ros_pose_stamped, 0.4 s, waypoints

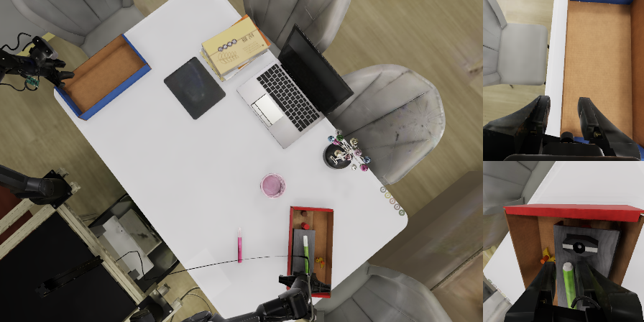R 509 -520 73, 32 -20 -93, -67 64 -37, 22. L 317 572 89, 44 1 -90, 0 -100 -1, 32. Camera 533 -142 1063, 6 7 -100, 77 -64 0
right_pose: {position: {x: 0.5089, y: -0.5202, z: 0.0732}, orientation: {x: -0.391, y: 0.900, z: -0.159, w: 0.109}}
right_gripper: {position: 0.0224}
left_pose: {position: {x: 0.3166, y: 0.5718, z: 0.0887}, orientation: {x: -0.974, y: -0.002, z: -0.227, w: 0.003}}
left_gripper: {position: 0.0323}

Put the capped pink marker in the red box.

right_pose: {position: {x: 0.4940, y: -0.5067, z: 0.1294}, orientation: {x: -0.461, y: 0.860, z: -0.186, w: 0.111}}
right_gripper: {position: 0.0219}
left_pose: {position: {x: 0.3166, y: 0.5719, z: 0.0887}, orientation: {x: -0.974, y: -0.002, z: -0.227, w: 0.004}}
left_gripper: {position: 0.0324}
